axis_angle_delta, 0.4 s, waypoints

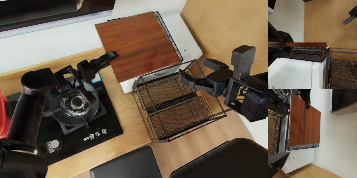R 377 -232 405, 80 12 -59, 15 -99 0, 103. L 549 -14 276, 31 -95 1, 0 -1 -100, 10. Camera 183 124 906, 29 -25 -92, -32 -94 15

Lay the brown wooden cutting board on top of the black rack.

left position: -0.8 0.3 2.4; rotation: -0.85 -0.43 0.29 0.2; gripper: 0.0
